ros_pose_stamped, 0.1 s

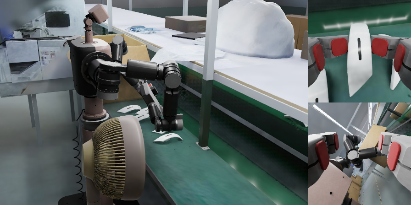R 281 -76 372, 20 94 26, 48 14 -87, 100. L 471 64 77, 66 -8 -75, -15 -99 -3, 14. Camera -322 -1718 867, 35 87 -34, 93 -37 0
right_pose: {position: {x: 0.2809, y: -0.0762, z: 0.3723}, orientation: {x: -0.602, y: -0.074, z: -0.260, w: 0.751}}
right_gripper: {position: 0.1003}
left_pose: {position: {x: 0.4708, y: 0.0643, z: 0.0766}, orientation: {x: 0.932, y: -0.078, z: 0.354, w: 0.012}}
left_gripper: {position: 0.0141}

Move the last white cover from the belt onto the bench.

right_gripper: {position: 0.1057}
left_pose: {position: {x: 0.4719, y: 0.0661, z: 0.0674}, orientation: {x: 0.930, y: -0.073, z: 0.360, w: 0.006}}
left_gripper: {position: 0.0019}
